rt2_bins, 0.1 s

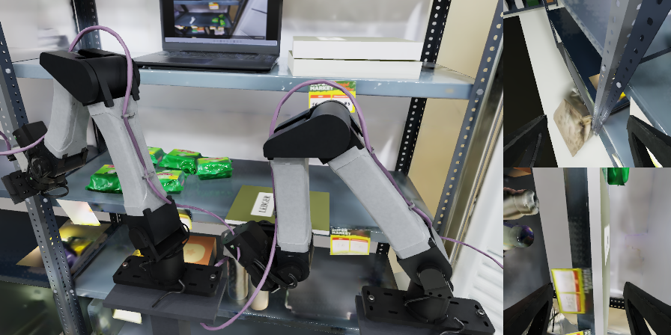R 196 72 12, 96 15 -23, 23 -3 97, 60. L 179 670 92, 36 77 -54, 91 -42 0, 70. Camera -458 0 498, 90 14 -42, 16 -99 2

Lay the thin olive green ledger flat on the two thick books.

0 129 126 129 127 125 125 85 128 128 128 128 128 128 57
